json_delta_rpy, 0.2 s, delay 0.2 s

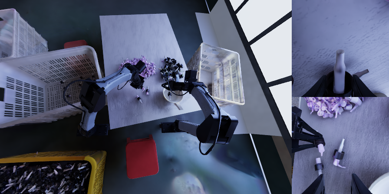R 305 -216 137, 33 70 -63, 25 -71 -66, 31. L 330 -40 57, -3 -31 -95, 80 -57 16, 29. Camera 31 -11 745, 29 -10 -95, -3 -100 9

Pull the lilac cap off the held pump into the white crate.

{"right": {"position": {"x": -0.5, "y": 0.0, "z": -1.4}, "rotation": {"roll": -0.1, "pitch": -0.6, "yaw": -0.5}, "grip": 0.32}, "left": {"position": {"x": 1.0, "y": -23.7, "z": 7.9}, "rotation": {"roll": -4.2, "pitch": 1.0, "yaw": 0.2}, "grip": 0.00}}
